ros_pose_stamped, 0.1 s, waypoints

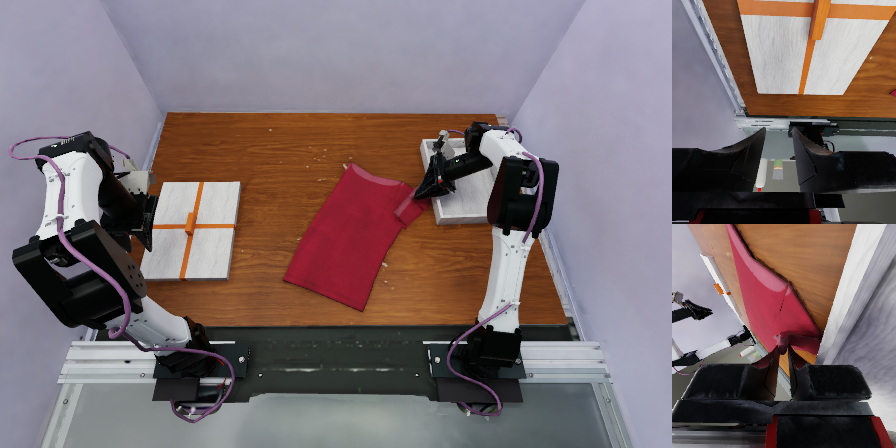R 434 -222 46, 4 76 -64, -4 -64 -77, 12. L 220 440 147, -2 -1 -100, 2 -100 1, 41. Camera -118 20 844, 49 -1 -87, 0 -100 2
right_pose: {position: {x: 0.4338, y: -0.2216, z: 0.0460}, orientation: {x: -0.906, y: 0.026, z: -0.009, w: 0.422}}
right_gripper: {position: 0.0115}
left_pose: {position: {x: 0.2199, y: 0.4400, z: 0.1471}, orientation: {x: 1.000, y: 0.012, z: -0.010, w: 0.003}}
left_gripper: {position: 0.0411}

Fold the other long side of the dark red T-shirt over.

right_pose: {position: {x: 0.4317, y: -0.2275, z: 0.0523}, orientation: {x: -0.905, y: 0.048, z: -0.023, w: 0.421}}
right_gripper: {position: 0.0000}
left_pose: {position: {x: 0.2158, y: 0.4197, z: 0.1445}, orientation: {x: 0.999, y: -0.031, z: -0.010, w: 0.003}}
left_gripper: {position: 0.0296}
